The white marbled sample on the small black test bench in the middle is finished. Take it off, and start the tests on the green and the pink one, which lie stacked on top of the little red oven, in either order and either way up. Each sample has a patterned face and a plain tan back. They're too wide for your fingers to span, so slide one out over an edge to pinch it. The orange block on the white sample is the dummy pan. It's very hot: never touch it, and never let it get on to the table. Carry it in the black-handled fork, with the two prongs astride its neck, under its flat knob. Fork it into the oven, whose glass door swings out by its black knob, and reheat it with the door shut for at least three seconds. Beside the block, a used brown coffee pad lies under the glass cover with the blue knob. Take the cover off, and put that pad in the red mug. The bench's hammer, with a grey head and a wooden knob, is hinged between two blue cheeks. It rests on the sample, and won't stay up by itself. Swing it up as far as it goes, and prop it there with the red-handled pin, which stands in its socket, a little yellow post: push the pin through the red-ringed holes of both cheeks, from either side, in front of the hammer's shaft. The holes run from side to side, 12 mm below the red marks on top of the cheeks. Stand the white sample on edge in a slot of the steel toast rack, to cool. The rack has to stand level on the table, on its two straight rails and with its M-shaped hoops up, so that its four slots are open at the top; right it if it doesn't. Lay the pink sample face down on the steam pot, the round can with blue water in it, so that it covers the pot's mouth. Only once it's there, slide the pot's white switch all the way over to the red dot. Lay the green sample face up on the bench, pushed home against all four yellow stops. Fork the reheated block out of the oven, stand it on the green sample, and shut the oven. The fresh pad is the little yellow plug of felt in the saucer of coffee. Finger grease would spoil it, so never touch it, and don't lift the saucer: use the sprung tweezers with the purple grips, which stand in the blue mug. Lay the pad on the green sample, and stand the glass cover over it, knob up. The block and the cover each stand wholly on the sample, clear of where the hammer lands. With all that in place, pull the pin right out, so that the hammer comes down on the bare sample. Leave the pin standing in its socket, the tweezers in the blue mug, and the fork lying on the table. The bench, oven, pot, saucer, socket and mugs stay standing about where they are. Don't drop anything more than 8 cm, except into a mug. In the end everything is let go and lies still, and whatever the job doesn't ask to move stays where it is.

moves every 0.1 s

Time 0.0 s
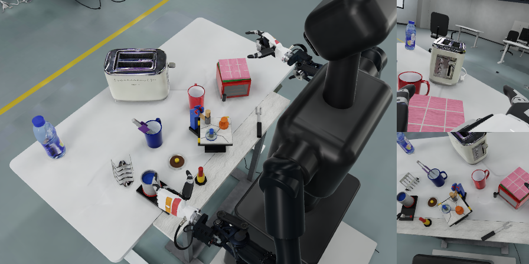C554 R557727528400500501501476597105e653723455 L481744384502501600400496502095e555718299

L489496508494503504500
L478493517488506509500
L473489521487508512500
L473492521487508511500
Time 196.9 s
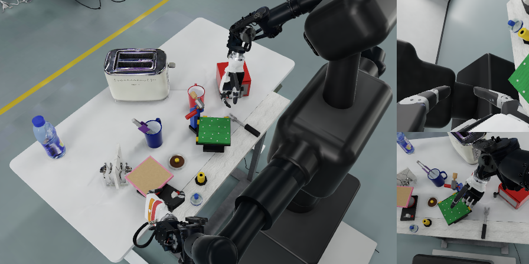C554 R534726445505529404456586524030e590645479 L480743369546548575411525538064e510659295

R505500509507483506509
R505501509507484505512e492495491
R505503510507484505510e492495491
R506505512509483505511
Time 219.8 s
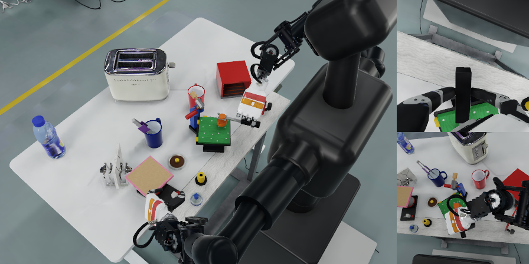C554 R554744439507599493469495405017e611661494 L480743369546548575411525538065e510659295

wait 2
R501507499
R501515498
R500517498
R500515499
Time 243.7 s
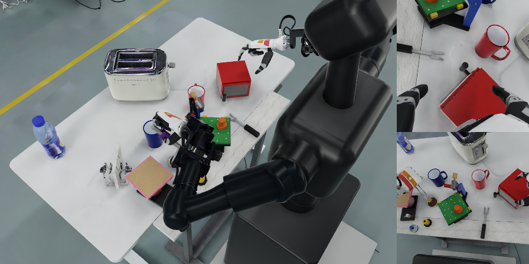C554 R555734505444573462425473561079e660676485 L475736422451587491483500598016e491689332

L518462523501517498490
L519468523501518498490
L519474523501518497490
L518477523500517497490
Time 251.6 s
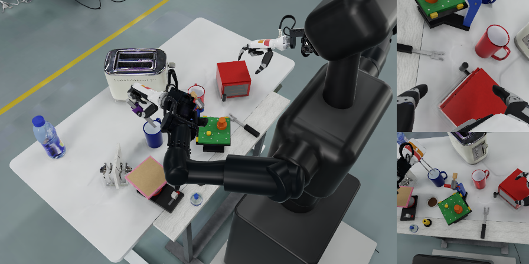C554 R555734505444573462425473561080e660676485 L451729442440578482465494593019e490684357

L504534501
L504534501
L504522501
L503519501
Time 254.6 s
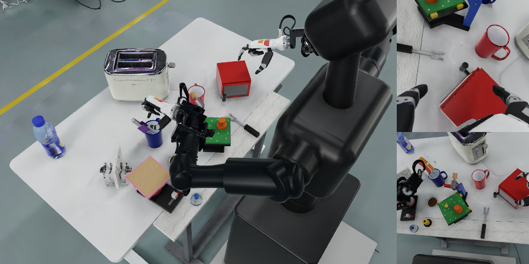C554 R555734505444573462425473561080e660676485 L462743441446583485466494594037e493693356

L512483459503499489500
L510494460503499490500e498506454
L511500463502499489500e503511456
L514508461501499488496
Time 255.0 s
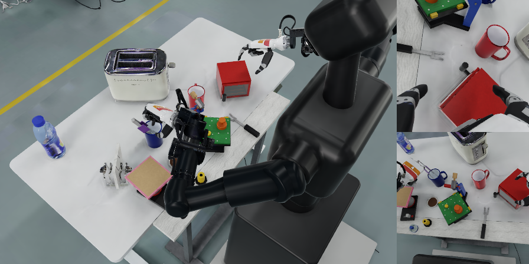C554 R555734505444573462425473561080e660676485 L467738428460591490465495593037e491693338

L515508461502500488500
L513506463502500489500
L512507463502499490500e511500460
L513508464503499490500e513499459
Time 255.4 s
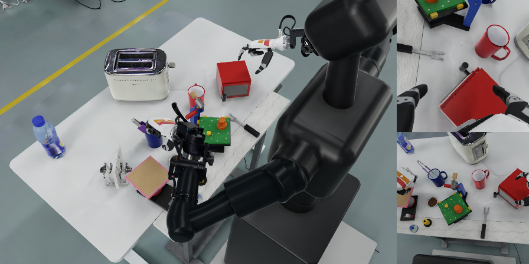C554 R555734505444573462425473561080e660676485 L474739415475597496464495593037e494691323

L516514462501499488500
L514513463501499489500
L513511464502500490500
L514513464502500489500
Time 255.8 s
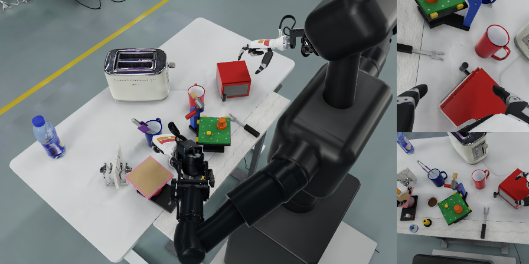C554 R555734505444573462425473561080e660676485 L480744402491600501465496593037e499686309

L512513464502499490500
L513515464501499490500
L513516465501499490500
L512517466501499490500
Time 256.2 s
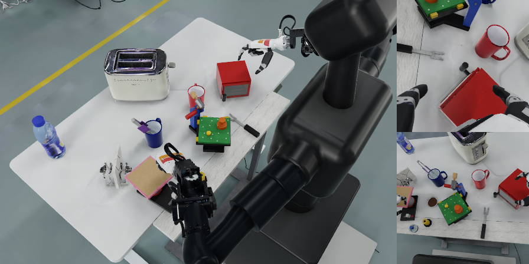C554 R555734505444573462425473561080e660676485 L486748390506600506464497593037e504678300

L512520466501499490500
L510519469501499491500
L507513478499499494500
L504512484499499496500
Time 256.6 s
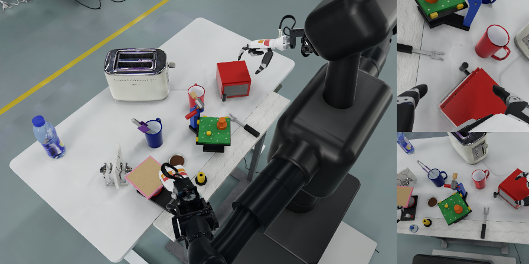C554 R555734505444573462425473561080e660676485 L490755381517598507464499593037e507673296

L505512488501500496500
L505513488500500496500
L504511490
L503509492501499498500
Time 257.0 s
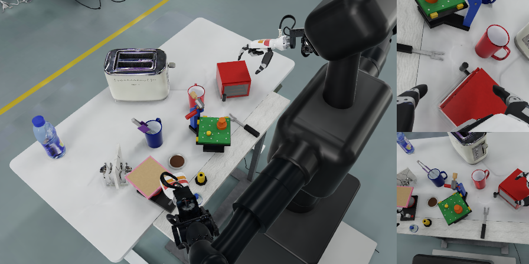C554 R555734505444573462425473561080e660676485 L492759377521597508464500593037e508673295

L503507494
L503506495500500498500
L503506495
L502506495500500498500
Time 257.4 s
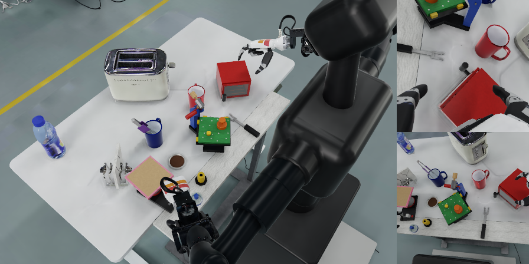C554 R555734505444573462425473561080e660676485 L492761375523597509464500593037e508674295

L503505495
L502504497
L501502498
hold
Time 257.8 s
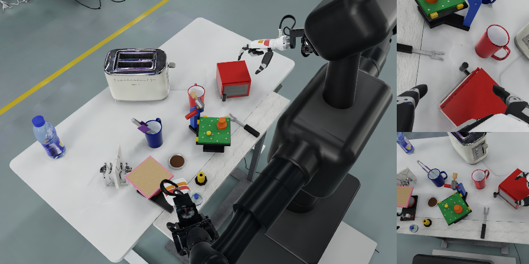C554 R555734505444573462425473561080e660676485 L493762374524597509464500593037e508675295

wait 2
L512502509
L522502519
L527501523501500498500
L515500514
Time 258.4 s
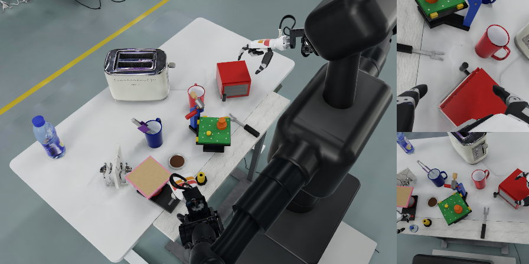C554 R555734505444573462425473561080e660676485 L500763380524597509463500593037e508679296

L507509506
L503516503
L503516503
L503512503
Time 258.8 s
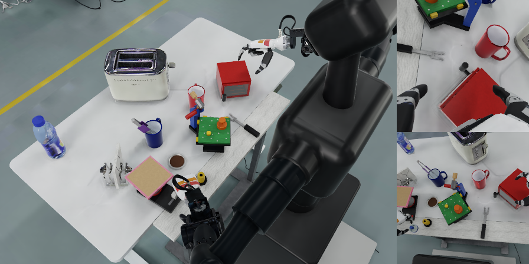C554 R555734505444573462425473561080e660676485 L501768381525597509464500593037e508684297

L502508502
L501507501
L500507500
L500507500
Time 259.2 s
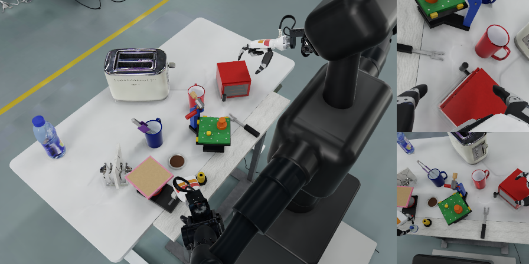C554 R555734505444573462425473561080e660676485 L501771381525596509463500593037e508687298

L501506500
L501506500
L501507500
L501505501
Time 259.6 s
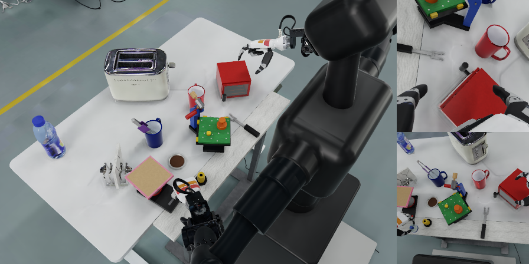C554 R555734505444573462425473561080e660676485 L501773381525596509463500593037e508688298

L501502501500501500463
L500501500500501500463
L500500500500500500489
L500500500500500500489
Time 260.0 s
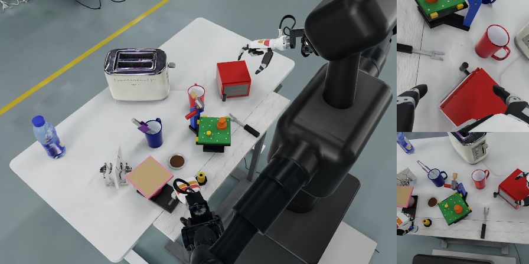C554 R555734505444573462425473561080e660676485 L501774381525596509464500593015e508688298

L500500500500500500489
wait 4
L500486500
L500472501
L501464515500502501490
L505464528500504501490
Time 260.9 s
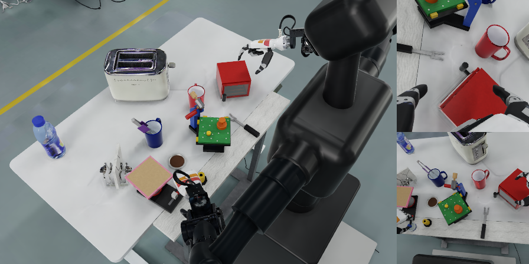C554 R555734505444573462425473561080e660676485 L503764385526596508465501594015e507684298

L508464541501506501490
L508468545501506501490
L509472543502506500490
L508477539502505500490
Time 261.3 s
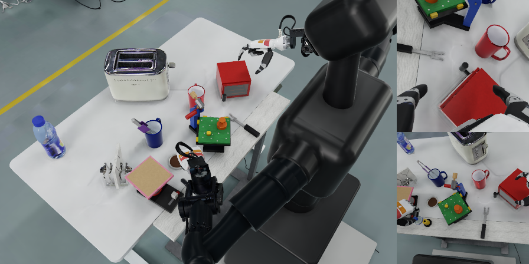C554 R555734505444573462425473561080e660676485 L506753400526596506472502596015e502688305

L507480535502505501490
L508481535502505500490
L508483536501505500490
L507483535501505501490
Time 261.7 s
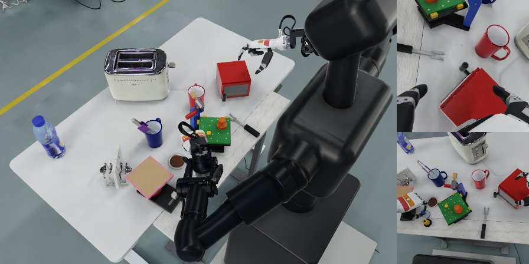C554 R555734505444573462425473561080e660676485 L509746413526596504478502598015e498693316

L508483536502505500490
L508485537502505500490
L508486536501505500490
L509491537501505500490
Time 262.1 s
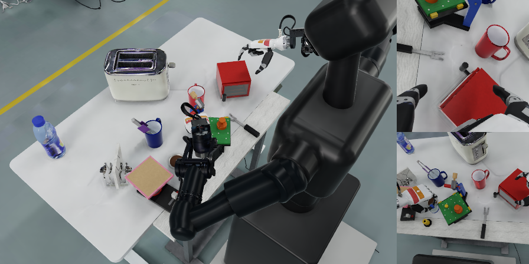C554 R555734505444573462425473561080e660676485 L511742427527596503484501599015e494697329

L508495536501505501490
L508496532501504500490
L506496522501503500490
L504506510
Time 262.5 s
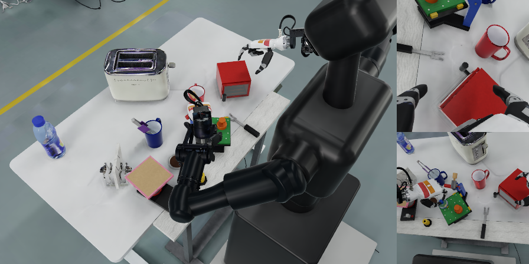C554 R555734505444573462425473561080e660676485 L513741437526596503489500599015e494699339

L502513503
L501514501
L501511501
L501508501
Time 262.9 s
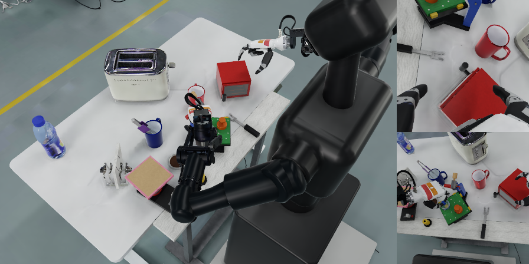C554 R555734505444573462425473561080e660676485 L514746438526596503489500599015e495701340

L501507500
L500506500
L500506500
L501506501
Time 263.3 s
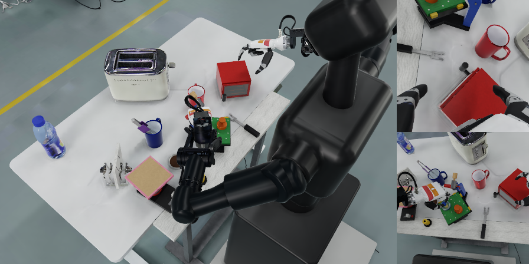C554 R555734505444573462425473561080e660676485 L514749438526596503489500599015e495702340

L501506500
L501504500500500500525
L500502500500500500525
L500500500500500500515
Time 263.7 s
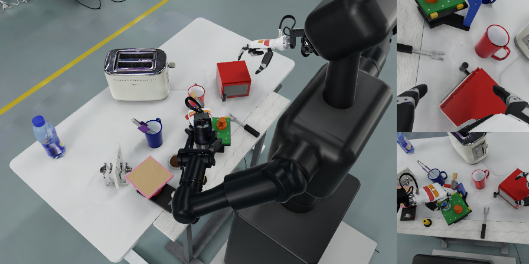C554 R555734505444573462425473561080e660676485 L514750438526596503489500599029e495702340

L500500500500500500505
hold
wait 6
L499482501500499498500
L498463501501498497500
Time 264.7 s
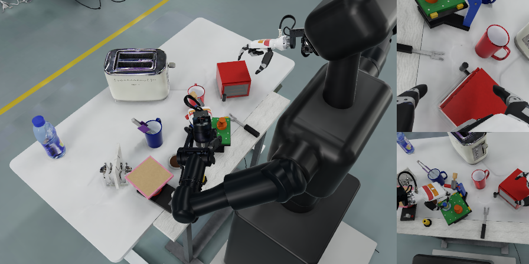C554 R555734505444573462425473561081e660676485 L514745438529596503488501599030e495702340

L492464502502494492500
L489477501501491487500
L485488501500490486500
L486492501501490485500
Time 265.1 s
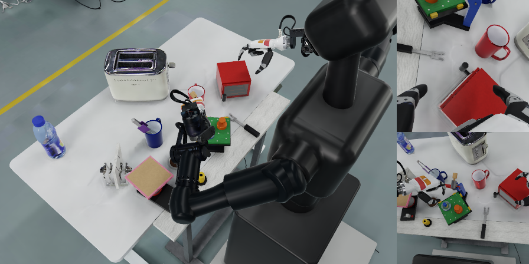C554 R555734505444573462425473561081e660676485 L510735439546588510476502597030e494700338

L486495501501490485500
L487497501501489485500
L487499502501489485500
L487501501501490485500
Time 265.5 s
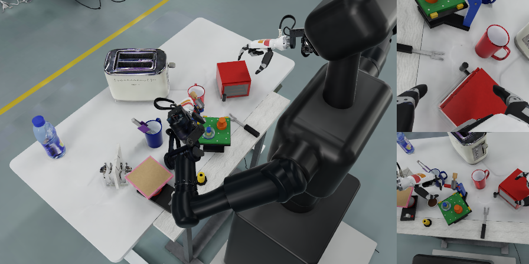C554 R555734505444573462425473561081e660676485 L505733440562576520463507593030e495702337

L488501502501490484505
L489502502501489484505
L489503502501489484500
L489505502501490484500
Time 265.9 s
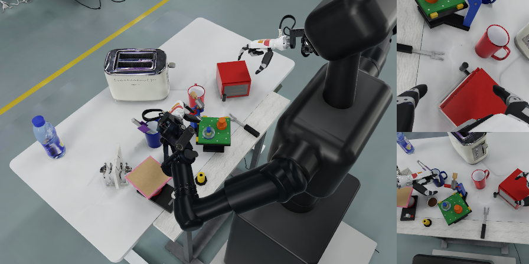C554 R555734505444573462425473561081e660676485 L500733441574559531452515586031e497705336

L488506503501490484500
L488506503501490484500
L489507502501490485500
L489509502501489485500
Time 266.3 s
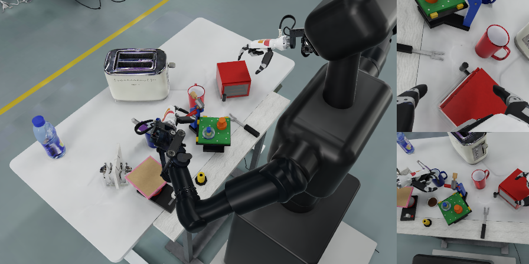C554 R555734505444573462425473561081e660676485 L495735442580541544444525579031e499708336

L489511502501489484500
L489512502501490484500e503504501
L489513503501490484500e503504502
L487513502501490485500
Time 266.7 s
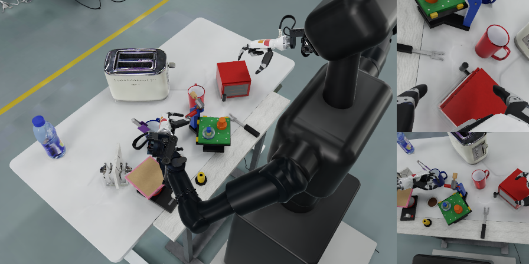C554 R555734505444573462425473561081e660676485 L490740443580521556440538571031e501711336

L489516503501490485500
L492518502501492487500
L494515502501494490500
L499510504501496494500
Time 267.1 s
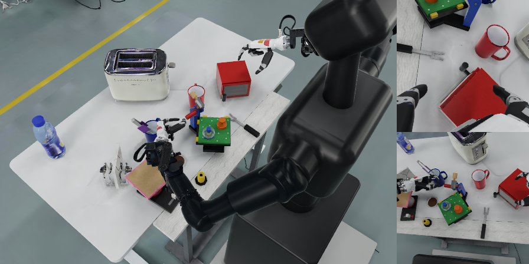C554 R555734505444573462425473561081e660676485 L487746444576508565440547565031e504714338

L504507506500498496500
L505505505500499497500
L503505504500499498500
L503505504500498498500
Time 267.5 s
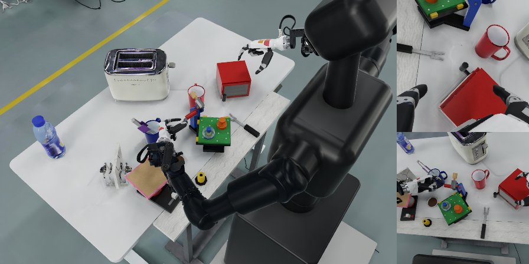C554 R555734505444573462425473561081e660676485 L488748446574505567440549563031e505716340

L503504504
L504504504501499498500
L502503503
L501503502
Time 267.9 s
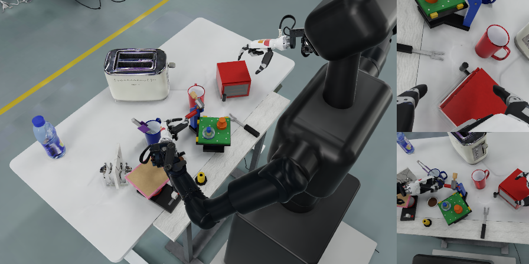C554 R555734505444573462425473561081e660676485 L489750447574503568440549563031e506717341

hold
hold
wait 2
L504499504
L508499507
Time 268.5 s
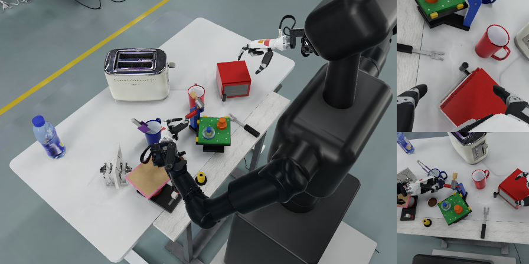C554 R555734505444573462425473561081e660676485 L490750448573503568440549563031e506717341

L510499508
L506500504
L505500503
L505500504
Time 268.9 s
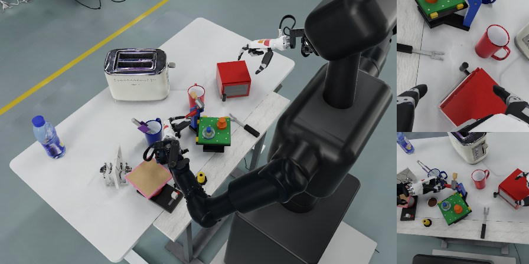C554 R555734505444573462425473561081e660676485 L492750450573503568440549563031e507718342

L507500505
L506499505
L506499504
L505500503
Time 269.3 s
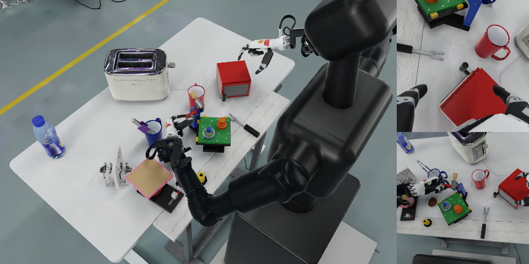C554 R555734505444573462425473561081e660676485 L494750452573503568440549563031e508718343

L504500502500500500465
L502500501500500500465
L501500500500500500486
L501500500500501500486
L501500500500501500486
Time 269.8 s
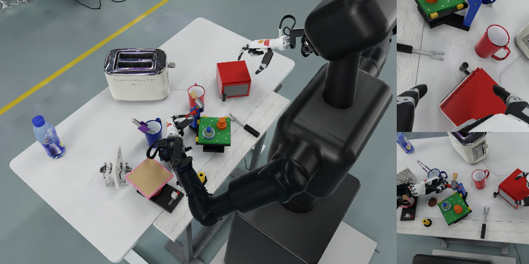C554 R555734505444573462425473561081e660676485 L495750452573503568440549563017e508718343

hold
hold
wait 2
L499500498
L497500497
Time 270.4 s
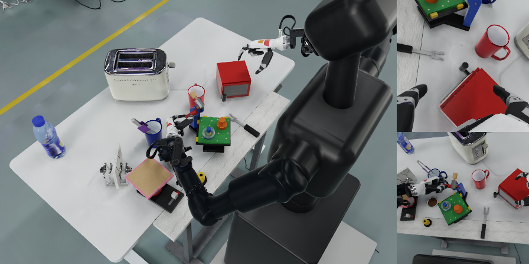C554 R555734505444573462425473561081e660676485 L495750452574503567440549563017e508718344

L496500498
L500500500
L500500500
hold
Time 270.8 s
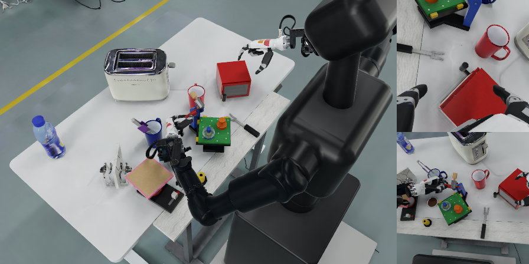C554 R555734505444573462425473561081e660676485 L494750452574503567440549563017e508718343

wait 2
L497500498
L495500496
L495500496
L494500495
L494500495
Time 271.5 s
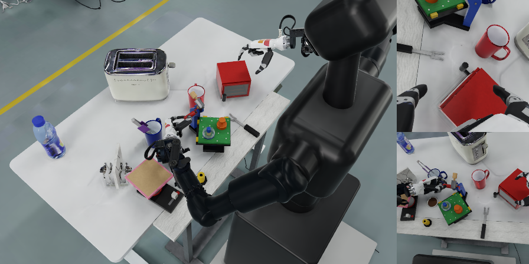C554 R555734505444573462425473561081e660676485 L493750450574503567440549564017e507718343

L494500496
L493500496
L493500495
L493500495
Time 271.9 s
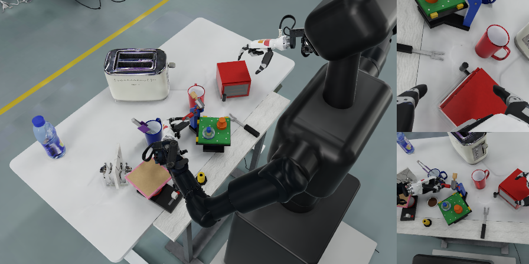C554 R555734505444573462425473561081e660676485 L491750449574503567441549564017e507717342

L493500496
L493500496
L493500495
L493500495
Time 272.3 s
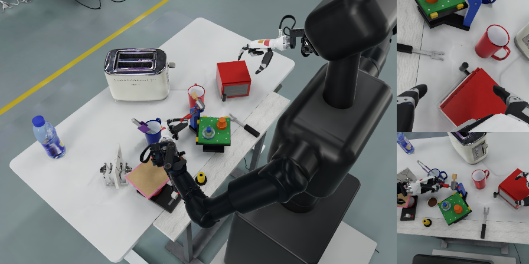C554 R555734505444573462425473561081e660676485 L489750447574503567441549564017e506717341

L493499495
L493499496500499500490
L493499496
L494499496
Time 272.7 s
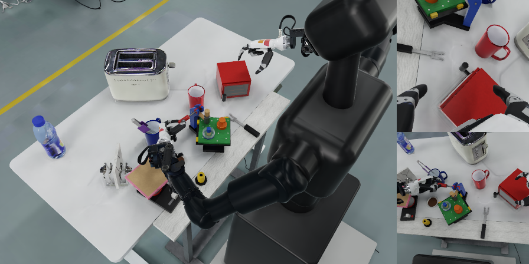C554 R555734505444573462425473561081e660676485 L488750446574503567440549563017e506716341

L494499496
L495499497
L497499499
L498499500
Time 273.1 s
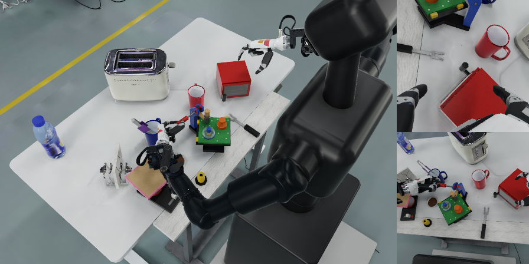C554 R555734505444573462425473561081e660676485 L487750445574503567440549563017e505716340

L498499500
L498499500
L498499500
L499498500
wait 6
L494492489501503504490
L489484478502506508490
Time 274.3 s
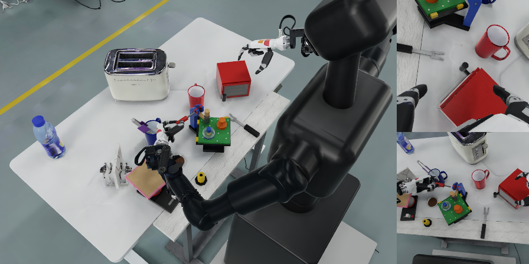C554 R555734505444573462425473561081e660676485 L485747442576505565441546566017e504714338

L487483472502509513490
L491485470502511515490
L493487471502511515490
L494489473502511515490
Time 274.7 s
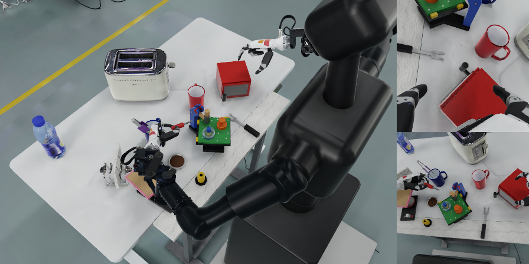C554 R555734505444573462425473561081e660676485 L482741431583519553444531576017e501709330

L496491474502512515490
L497492476502512515490
L497493477502511515490
L498493478502511515490
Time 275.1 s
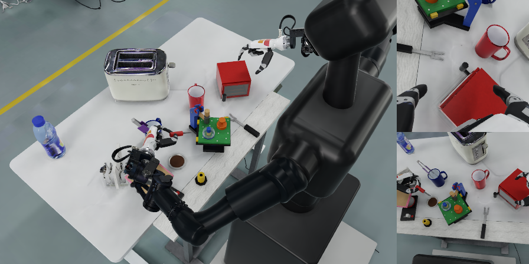C554 R555734505444573462425473561081e660676485 L482738421585536540453517586017e499703325

L500494479502512515490
L501495481503512515490
L501495482503511515490
L502496483502511515490
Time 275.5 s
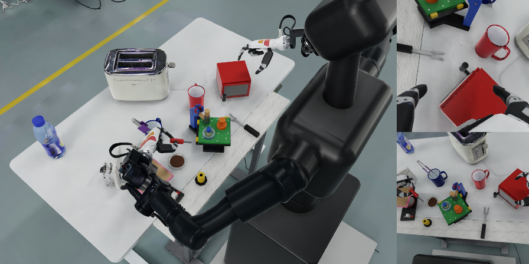C554 R555734505444573462425473561081e660676485 L483736414580553527466504594017e497698320

L503497484502512515490
L504497485503512515490
L505497486503511515490
L506498487502511515490
